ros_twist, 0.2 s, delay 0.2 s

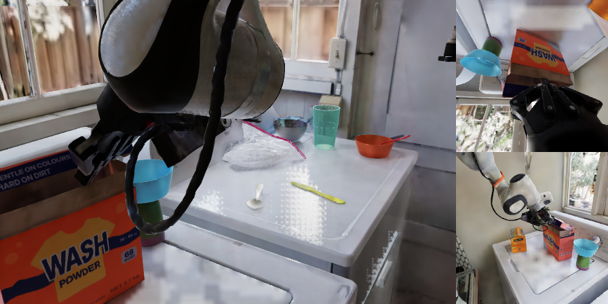R 567 176 240, 59 20 -79, -30 95 2, 0. Camera 92 458 462, 58 -74 -34, -78 -62 0

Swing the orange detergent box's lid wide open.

twist: {linear: {x: -0.004, y: -0.003, z: 0.004}, angular: {x: 0.02, y: 0.00, z: 0.00}}
gripper: {position: 0.000}
